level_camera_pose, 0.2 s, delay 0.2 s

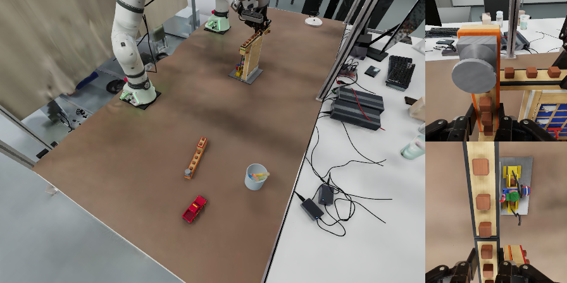R 270 568 1204, 16 96 23, -82 0 57, 31. L 295 594 1323, 70 51 -50, -58 -1 -81, 31. Camera 850, -1 82 58, 100 1 0
R567642551516596523418500557031 L574649581570551450442499419031

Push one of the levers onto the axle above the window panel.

R567644551515596522418499557000 L575649580570551450442499418000
